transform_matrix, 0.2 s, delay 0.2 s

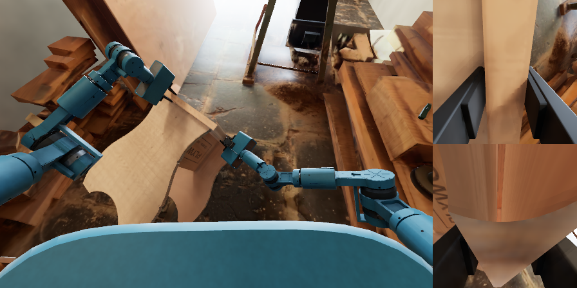R 603 -46 561, 80 47 -38, 60 -62 50, 29. L 713 187 731, 41 -30 -86, 64 -57 50, 28. Base. Camera 65 -1 1262, 59 -1 -81, -2 -100 -1
right matrix: 0.001 0.601 0.799 0.603 0.628 -0.622 0.467 -0.046 0.778 0.501 -0.378 0.561; gripper: 0.029
left matrix: 0.648 0.645 0.406 0.713 0.761 -0.574 -0.303 0.187 0.038 0.505 -0.862 0.731; gripper: 0.028
base: 0.000 0.000 0.000

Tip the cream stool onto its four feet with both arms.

right matrix: -0.016 0.597 0.802 0.597 0.639 -0.611 0.467 -0.039 0.769 0.520 -0.371 0.566; gripper: 0.017
left matrix: 0.648 0.639 0.415 0.706 0.761 -0.568 -0.314 0.194 0.035 0.519 -0.854 0.735; gripper: 0.017
